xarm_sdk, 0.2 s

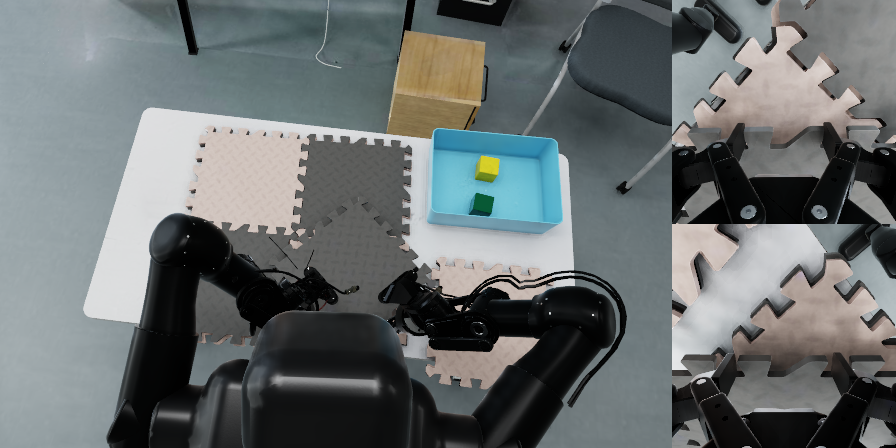R 263 -148 67, 18 18 -97, -72 70 0, 85. L 242 56 64, 12 -13 -98, 70 71 -1, 73. Camera 31 -15 1219, 36 2 -93, 11 -99 2
right.set_servo_cartesian([263.2, -148.4, 67.0, -179.9, 14.8, -134.1])
right.set_gripper_position(815)
left.set_servo_cartesian([242.2, 55.9, 63.8, -179.7, 9.9, 135.5])
left.set_gripper_position(699)

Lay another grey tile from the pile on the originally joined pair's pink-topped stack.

right.set_servo_cartesian([263.1, -148.6, 69.6, -179.9, 14.8, -134.1])
right.set_gripper_position(818)
left.set_gripper_position(582)
